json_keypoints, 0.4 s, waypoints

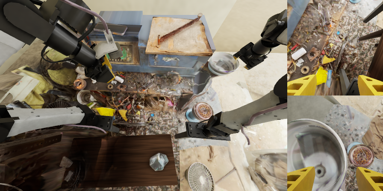R 351 -483 172, 34 -31 -89, -82 -57 -12, 47. L 154 158 289, 18 -39 -90, -89 -46 2, 48. Camera -81 -2 586, 43 7 -90, 8 -100 -4
{"right": {"points": [310.0, -446.0, 278.0, 378.7, -464.1, 175.6, 324.1, -502.1, 167.6]}, "left": {"points": [133.3, 204.6, 397.9, 124.3, 142.5, 290.1, 184.7, 173.7, 288.5]}}

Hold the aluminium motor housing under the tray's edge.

{"right": {"points": [313.5, -451.2, 267.8, 380.5, -475.0, 165.5, 323.3, -508.4, 157.6]}, "left": {"points": [126.9, 198.1, 398.4, 115.0, 134.1, 292.1, 176.8, 160.9, 290.4]}}
